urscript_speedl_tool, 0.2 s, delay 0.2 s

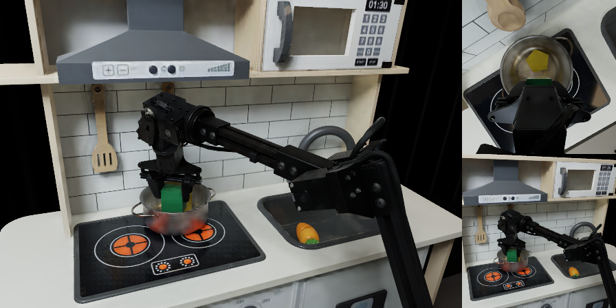R -83 279 521, 5 95 32, 99 0 -16, 36. Camera 356, 2 37 93, 100 -4 0

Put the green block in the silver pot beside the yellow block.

speedl(in_tool([-0.017, -0.001, 0.043, -0.01, -0.02, 0.01]), a=5)
rq_move(255)
